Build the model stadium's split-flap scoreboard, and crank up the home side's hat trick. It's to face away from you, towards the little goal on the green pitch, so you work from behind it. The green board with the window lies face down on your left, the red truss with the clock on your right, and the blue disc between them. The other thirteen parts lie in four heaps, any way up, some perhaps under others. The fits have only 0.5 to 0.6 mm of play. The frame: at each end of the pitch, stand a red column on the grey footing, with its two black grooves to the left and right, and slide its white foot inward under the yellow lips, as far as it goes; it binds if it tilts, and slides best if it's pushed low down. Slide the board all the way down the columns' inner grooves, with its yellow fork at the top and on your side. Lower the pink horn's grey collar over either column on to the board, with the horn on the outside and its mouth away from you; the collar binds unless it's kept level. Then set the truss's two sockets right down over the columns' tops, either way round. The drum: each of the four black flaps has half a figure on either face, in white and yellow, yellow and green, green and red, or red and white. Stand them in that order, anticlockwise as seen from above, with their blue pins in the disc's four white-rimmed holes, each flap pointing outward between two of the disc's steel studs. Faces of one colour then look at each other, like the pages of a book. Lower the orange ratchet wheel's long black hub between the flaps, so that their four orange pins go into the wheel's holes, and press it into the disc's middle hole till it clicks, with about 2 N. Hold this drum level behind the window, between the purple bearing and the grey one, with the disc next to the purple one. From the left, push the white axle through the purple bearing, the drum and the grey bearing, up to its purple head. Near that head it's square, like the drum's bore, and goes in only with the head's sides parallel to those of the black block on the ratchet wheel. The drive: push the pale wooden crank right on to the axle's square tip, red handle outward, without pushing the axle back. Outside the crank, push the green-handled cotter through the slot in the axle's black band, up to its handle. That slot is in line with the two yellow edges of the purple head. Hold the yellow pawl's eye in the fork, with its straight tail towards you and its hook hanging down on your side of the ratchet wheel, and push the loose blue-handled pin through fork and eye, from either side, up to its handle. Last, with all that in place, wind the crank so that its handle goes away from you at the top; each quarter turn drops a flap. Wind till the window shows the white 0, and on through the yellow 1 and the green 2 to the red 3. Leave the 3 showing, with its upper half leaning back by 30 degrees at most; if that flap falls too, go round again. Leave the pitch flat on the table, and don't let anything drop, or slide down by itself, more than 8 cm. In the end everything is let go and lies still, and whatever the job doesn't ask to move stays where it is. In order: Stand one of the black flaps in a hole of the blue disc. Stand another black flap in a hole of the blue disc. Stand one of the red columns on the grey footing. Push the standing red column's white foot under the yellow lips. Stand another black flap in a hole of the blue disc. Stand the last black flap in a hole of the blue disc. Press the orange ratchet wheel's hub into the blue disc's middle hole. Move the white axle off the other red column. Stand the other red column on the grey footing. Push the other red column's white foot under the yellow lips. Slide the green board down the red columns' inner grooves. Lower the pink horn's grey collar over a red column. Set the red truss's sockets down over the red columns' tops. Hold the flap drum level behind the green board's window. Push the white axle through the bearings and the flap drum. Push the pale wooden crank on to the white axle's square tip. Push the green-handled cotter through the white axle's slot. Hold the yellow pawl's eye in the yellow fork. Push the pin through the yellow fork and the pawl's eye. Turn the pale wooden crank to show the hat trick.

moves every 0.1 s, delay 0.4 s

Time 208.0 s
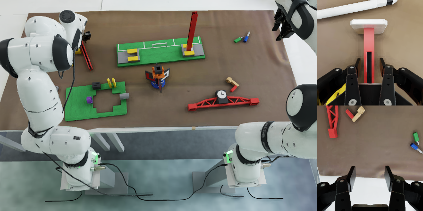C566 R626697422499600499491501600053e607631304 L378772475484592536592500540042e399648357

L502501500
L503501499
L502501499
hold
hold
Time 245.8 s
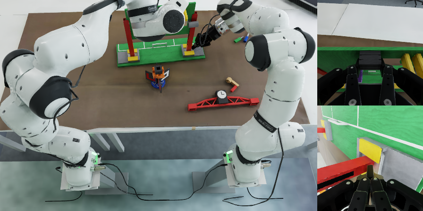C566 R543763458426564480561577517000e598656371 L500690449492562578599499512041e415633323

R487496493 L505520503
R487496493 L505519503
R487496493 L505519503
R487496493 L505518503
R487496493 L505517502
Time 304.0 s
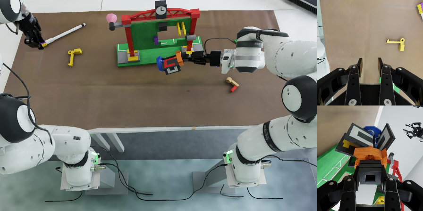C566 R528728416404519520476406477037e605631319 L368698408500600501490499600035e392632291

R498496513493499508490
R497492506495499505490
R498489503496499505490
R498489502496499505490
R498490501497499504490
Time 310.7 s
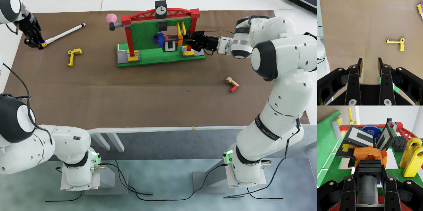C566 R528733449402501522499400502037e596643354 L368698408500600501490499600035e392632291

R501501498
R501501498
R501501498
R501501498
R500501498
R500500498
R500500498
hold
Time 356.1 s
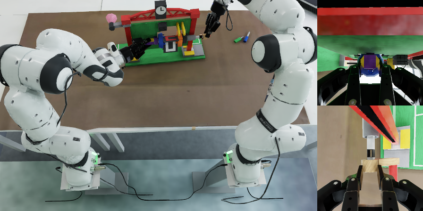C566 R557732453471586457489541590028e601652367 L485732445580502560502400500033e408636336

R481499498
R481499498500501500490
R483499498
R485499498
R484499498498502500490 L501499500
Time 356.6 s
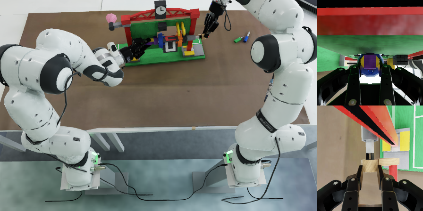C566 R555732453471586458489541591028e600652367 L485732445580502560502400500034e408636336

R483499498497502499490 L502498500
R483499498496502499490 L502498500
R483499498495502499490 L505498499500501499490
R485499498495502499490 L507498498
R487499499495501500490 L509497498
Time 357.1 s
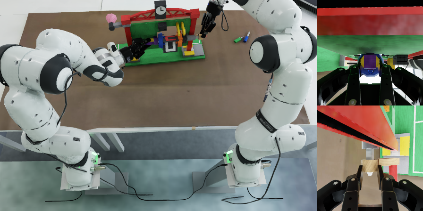C566 R552732452471586458489541591028e599653367 L485732445580502560502400500034e408636336

R486498498496501500490 L511497497500502499490
R484498498497501500490 L513497496
R483498498505502501490 L514496496500503498490
R481498497512502501490 L515496495500503498490
R481498497512502502490 L516496495500503498490
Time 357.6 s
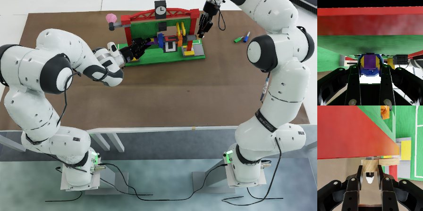C566 R549732452472585455490544589028e598654369 L485732445580502560502400500034e408636336

R483498496511501502490 L516496495500503498490
R485498497505501502490 L517496495500503498490
R484498497499501502490 L517496495500503498490
R485498497 L516496495500503498490
R485498498497500502490 L516496495500503498490
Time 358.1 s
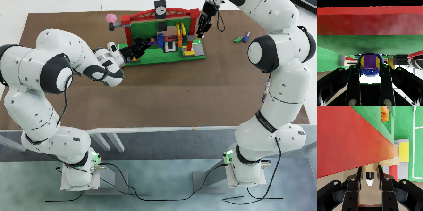C566 R548732452471587459490540591028e598653367 L485732445580502560502400500034e408636336

R488498498497500501490 L513496496500503498490
R491499498 L511497497500502499490
R494499499498501500490 L508497498
R494499499 L507497498
R497500499499501499490 L505498499500501499490
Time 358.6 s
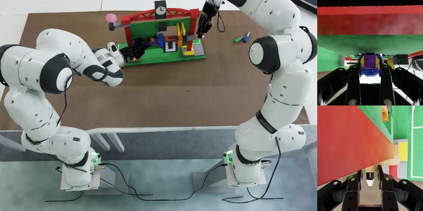C566 R548732452472587460490539592028e598651366 L485732445580502560502400500034e408636336

R500500499 L502498500
L502498500
L502498500
L502498500
L502498500
L502498500
L502498500
L502498500
L502498500
R500500500500500499515 L502498500
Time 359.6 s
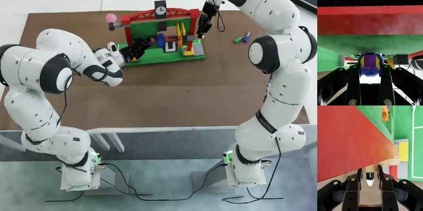C566 R548732452472587459490540591028e598652366 L485732445580502560502400500034e408636336

R500500500500500499515 L502499500
R500500500500500499515 L502499500
R500500501501500499509
R501500503 L502500500
R503499503 L501501500
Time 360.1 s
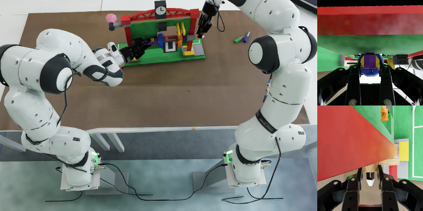C566 R548732452472587459491540591030e598652366 L485732445580502560502400500034e408636336

R505493506
R507487508 L501502500500500500490
R513479512502499499500 L501502500
R519475515502498498500 L501502500
R532484520506495495500 L501502500
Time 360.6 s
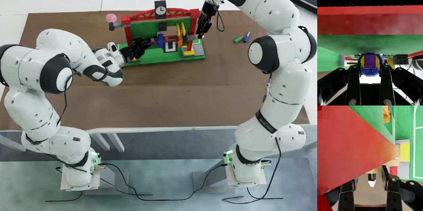C566 R547731452472587458491541591042e598652367 L485732445580502560502400500034e408636336

R542496524510492493500 L501502500
R555519526515487490500 L501502500
R564536526518484488500 L501502500
R571548526520481486500 L501502500
R574553520521480484500 L501502500
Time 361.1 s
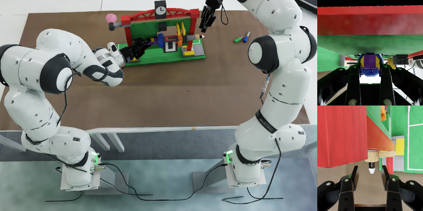C566 R552723456474589461491538592042e598652367 L485732445580502560502400500034e408636336

R576552515521479482500 L501502500
R576550511520478481500 L501502500
R576547508519478480500 L501502500
R576546508518477480500 L501502500
R569542506516479481500 L501502500
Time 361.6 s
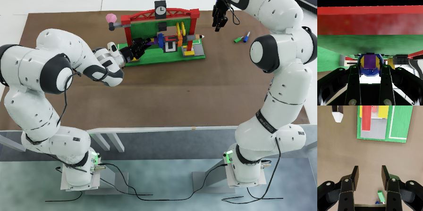C566 R574737469495598480479519596042e600652366 L485732445580502560502400500034e408636336

R562538505513480483500 L501502500
R546528501510484487500 L501502500
R533519500507487490500 L501502500
R519509498504490494500 L501502500
R509503497503493497500 L501502500
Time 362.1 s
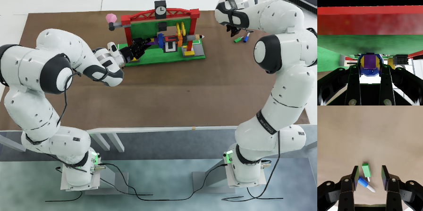C566 R601756478521598505461504592042e602649364 L485732445580502560502400500034e408636336

R503500497502495498500 L501502500
R502500497502495499500 L501502500
R502500496501495499500 L501502500
R502500496501496499500 L501502500
R503499495501496499500 L501502500
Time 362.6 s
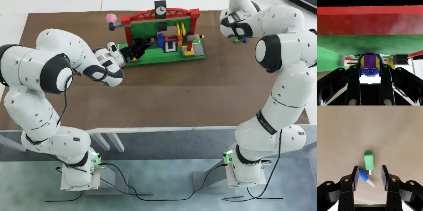C566 R611763480529595514453502588042e603649364 L485732445580502560502400500034e408636336

R503498495501497499500 L501502500
R502497496 L501502500
R502497497 L501502500
R501497499 L501502500
L501502500
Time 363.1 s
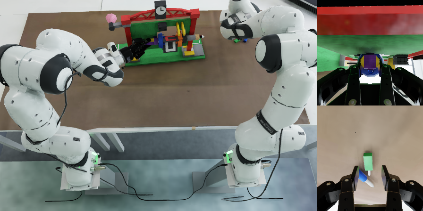C566 R611763480530594516450501587042e604649363 L485732445580502560502400500034e408636336

L501502500
R500502501 L501502500
R500502501 L501502500
R499502501 L501502500
R499502501 L501502500
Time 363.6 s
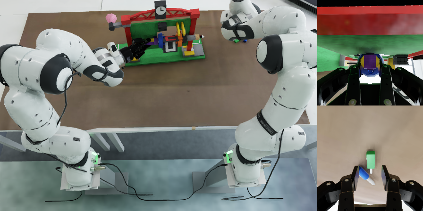C566 R612762479530594517449501586042e604648362 L485732445580502560502400500034e408636336

R499502501 L501502500
R499502501 L501502500
R499502502 L501502500
R499502502 L501502500
R499502502 L501502500
R499501502 L501502500
R499501502 L501502500
R499500502 L501502500
R500500502 L501502500
R500499502 L501502500
R500499502 L501502500
R501502503 L501502500
R502505503 L501502500
R504511504 L501502500
R505515504 L501502500
R505513504 L501502500
R505513504 L501502500
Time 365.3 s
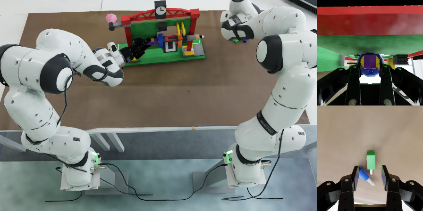C566 R612763479530594517449501586042e604648362 L485732445580502560502400500034e408636336

R505511505 L501502500
R505509504 L501502500
R506508504 L501502500
R506508504 L501502500
R506508504 L501502500
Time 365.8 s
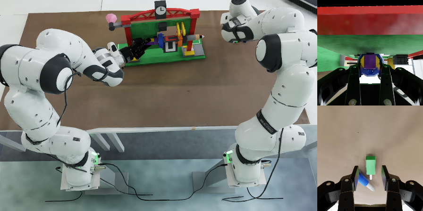C566 R613767479529594516448501586042e604650364 L485732445580502560502400500034e408636336

R505507503 L501502500
R505505503 L501502500
R504503502 L501502500
R504501502 L501502500
R504500502 L501502500
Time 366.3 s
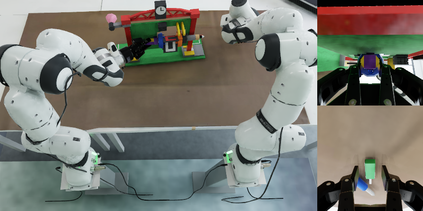C566 R614771480529594516448501585042e605652366 L485732445580502560502400500034e408636336

R504500502 L501502500
R503500502 L501502500
R503500501 L501502500
L501502500
L501502500
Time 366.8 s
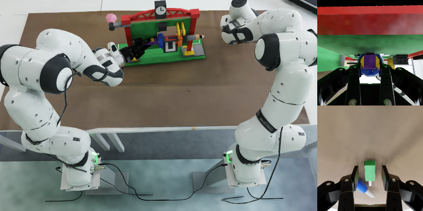C566 R614772480529594516448501585042e605652367 L485732445580502560502400500034e408636336

L501502500
L501502500
L501502500
L501502500
L501502500
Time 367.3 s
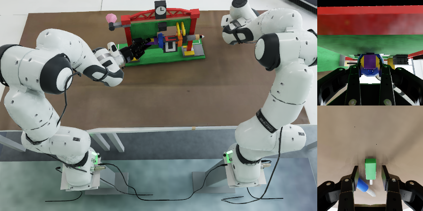C566 R615772481530594517449501586042e605653367 L485732445580502560502400500034e408636336

R500500500499500500460 L501502500
R500500500499500500460 L501502500
R500500500499500500460 L501502500
R500500499499500500474 L501502500
R500500499499500500483 L501502500
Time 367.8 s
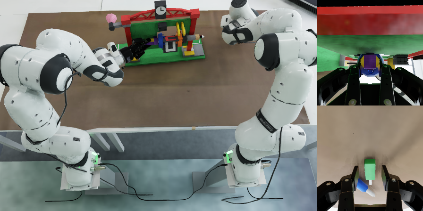C566 R615772481530594517449501586042e605653367 L485732445580502560502400500034e408636336

R500500498499500500483 L501502500
R500500498499500500483 L501502500
L501502500
L501502500
L501502500
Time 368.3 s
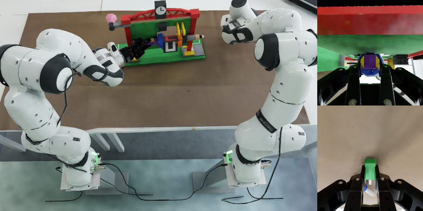C566 R615772481530594517449501586017e605653367 L485732445580502560502400500034e408636336

L501502500
R499497499 L501502500
R499494500 L501502500
R494484498500501504490 L501502500
R489473496500501507490 L501502500
R476457489499503516490 L501502500
R466444483498504524490 L501502500
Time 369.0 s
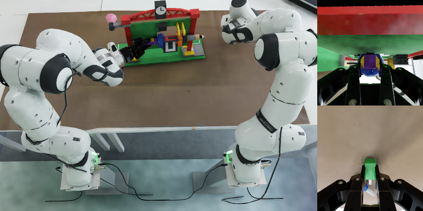C566 R615772481530594516449501586017e605652367 L485732445580502560502400500034e408636336

R456433476496505532490 L501502500
R449429471496506537490 L501502500
R444431469494507541490 L501502500
R441435469494508542490 L501502500
R441442470492508542490 L501502500
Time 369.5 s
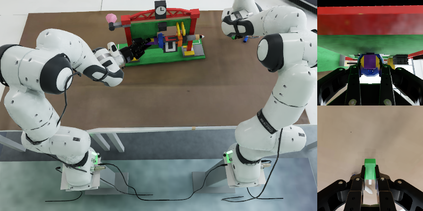C566 R608762480516598513453496588017e606649363 L485732445580502560502400500034e408636336

R440446472491508542490 L501502500
R441451473489508542490 L501502500
R441453474488508542490 L501502500
R442457475486507542490 L501502500
R442460475485506542490 L501502500
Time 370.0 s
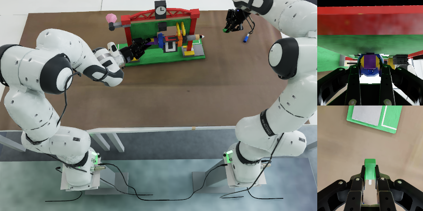C566 R586738469465594502468486594017e609642352 L485732445580502560502400500034e408636336

R448468478485505539490 L501502500
R453476481486505535490 L501502500
R465486486489504527490 L501502500
R475491490492504521490 L501502500
R486495494496503513490 L501502500
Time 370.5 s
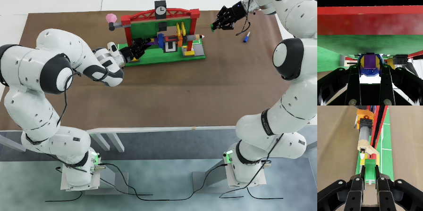C566 R562721458422562490482493598017e612641351 L485732445580502560502400500033e408636336

R495497497498503508490 L501502500
R499498499499503504490 L501502500
R501498500500504503490 L501502500
R501498500500504503490 L501502500
R501498500500504503490 L501502500
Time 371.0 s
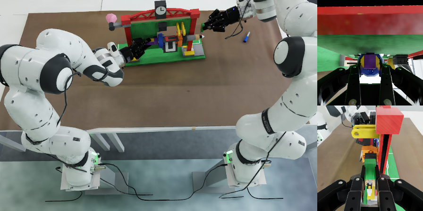C566 R550716452408537484484502599017e614643353 L485732445580502560502400500033e408636336

R502499499500503502490 L501502500
R501501499 L501502500
L501502500
L501502500
L501502500
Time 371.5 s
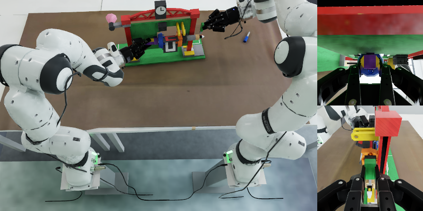C566 R550715453407534485485503599017e614643353 L485732445580502560502400500033e408636336

L501502500
L501502500
L501502500
L501502500
L501502500
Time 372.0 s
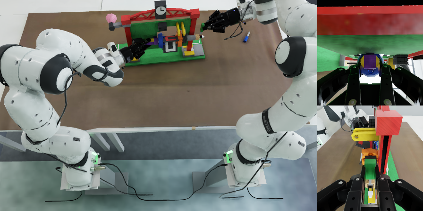C566 R550716452407533486486503599017e614643353 L485732445580502560502400500033e408636336

L501502500
L501502500
L501502500
R500502501 L501502500
R500503501 L501502500
R501506501 L501502500
R501509501501500499490 L501502500
R501509501 L501502500
R501508501 L501502500
R500506501 L501502500
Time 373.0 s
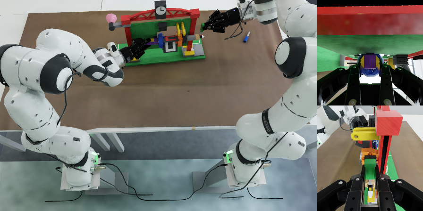C566 R550716452407534487487502599017e614642352 L485732445580502560502400500033e408636336

R500504501 L501502500
R500503501 L501502500
R500503501 L501502500
R500503501 L501502500
R500503501 L501502500
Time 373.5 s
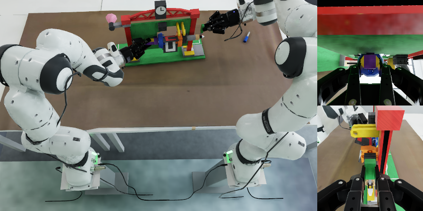C566 R551717452407534488487502599017e614642352 L485732445580502560502400500033e408636336

R500503501 L501502500
R500503501 L501502500
R501502501 L501502500
L501502500
L501502500
L501502500
L501502500
L501502500
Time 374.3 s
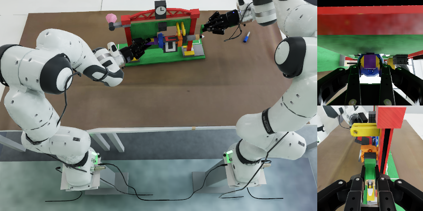C566 R550718452407534487487502599017e614642353 L485732445580502560502400500033e408636336

L501502500
R500501500 L501502500
R500503500 L501502500
R501504500 L501502500
R501505500 L501502500
R501505500 L501502500
R501504500 L501502500
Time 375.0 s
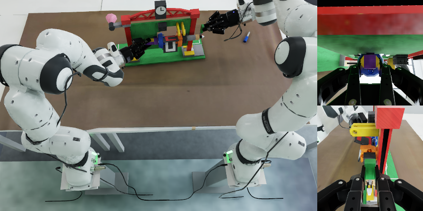C566 R550718452407534487487501599017e614643353 L485732445580502560502400500033e408636336

R501503500 L501502500
R501504500 L501502500
R501505500 L501502500
R501508499 L501502500
R501511499 L501502500
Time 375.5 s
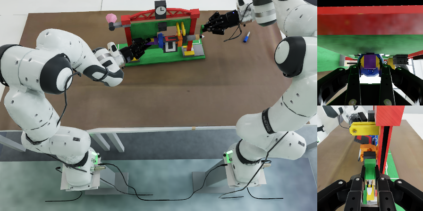C566 R550719452407534487487502599017e614643353 L485732445580502560502400500033e408636336

R501513498499500499490 L501502500
R502516498 L501502500
R502517499 L501502500
R501519499500501498490 L501502500
R501515499 L501502500
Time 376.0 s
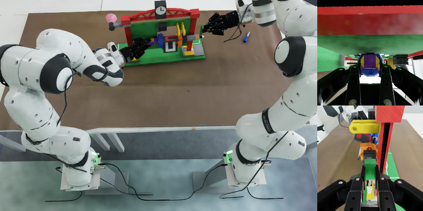C566 R551721452407534487487502599017e614643354 L485732445580502560502400500033e408636336

R501515498 L501502500
R501515498 L501502500
R501513498 L501502500
R502514498500501497490 L501502500
R502517497500501497490 L501502500
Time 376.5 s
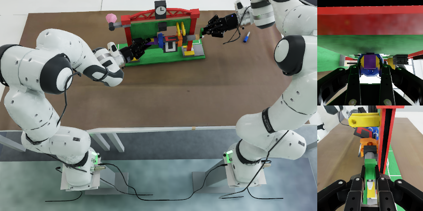C566 R551725452407534486486503599017e615645356 L485732445580502560502400500033e408636336

R503519497500501497490 L501502500
R503521497500501496490 L501502500
R503523497500501496490 L501502500
R503523497500501496490 L501502500
R503523497500501496490 L501502500
R503523497500501496490 L501502500
R503523497500501496490 L501502500
R503523497500501496490 L501502500
R503523497500501496490 L501502500
R503523497500501496490 L501502500
R503523497500501496490 L501502500
R503519497500501497514 L501502500500500500514
R502516498500501497513 L501502500500500500514
R501511499500500498513 L501502500500500500514
R499503499500500500506 L500504501499500500509
R499495498 L495509501
